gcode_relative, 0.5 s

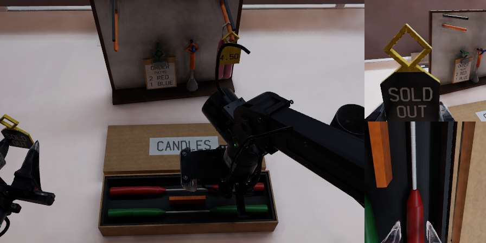R 323 -77 58, 5 11 -99, 100 4 5, 26. L 309 265 219, 99 -16 0, -16 -99 0, 43. Camera 4 -1 721, 58 2 -82, 2 -100 -1

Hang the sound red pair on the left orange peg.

T1 G91 G1 X0.6 Y0.4 Z-9.9 A0.0 B0.0 C0.0 S25.6
T2 G91 G1 X0.0 Y0.0 Z0.0 A0.0 B0.0 C0.0 S0.0
